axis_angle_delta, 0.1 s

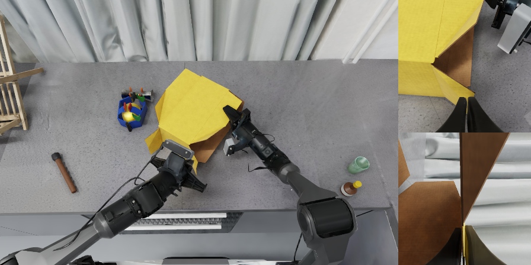R 471 -102 141, 80 60 1, -1 -1 100, 3. L 282 15 159, 62 -39 -68, -51 -86 2, 0. Camera 6 -14 864, 47 0 -88, 0 -100 0

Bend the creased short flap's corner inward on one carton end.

right position: 0.1 -0.1 -0.5; rotation: -0.30 0.90 -0.30 1.6; gripper: 0.0
left position: 0.3 0.7 -0.3; rotation: 0.78 -0.22 0.58 2.0
